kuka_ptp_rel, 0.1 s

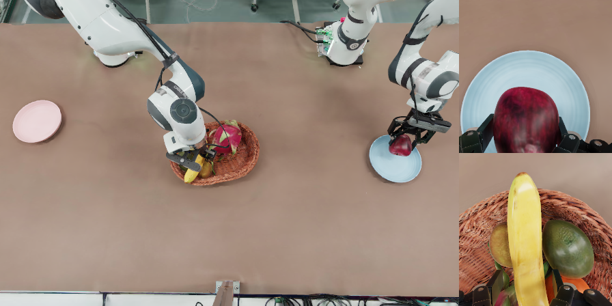R joints 24 36 16 -97 -14 132 71, 526 -100 85, -1 0 -100, -40 -92 0, 60. L joints 11 11 2 -143 -105 165 131, 480 661 69, 51 -13 -85, -25 -97 0, 68. Camera 868 28 1050, -34 -2 -94, -1 100 -2

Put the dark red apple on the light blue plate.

R: PTP_REL {A1 0.00, A2 -0.14, A3 0.01, A4 -0.08, A5 0.02, A6 -0.02, A7 0.02}
R: GRIP(59.6)
L: PTP_REL {A1 0.02, A2 -0.02, A3 -0.03, A4 0.01, A5 0.17, A6 0.02, A7 -0.21}
L: GRIP(28.7)
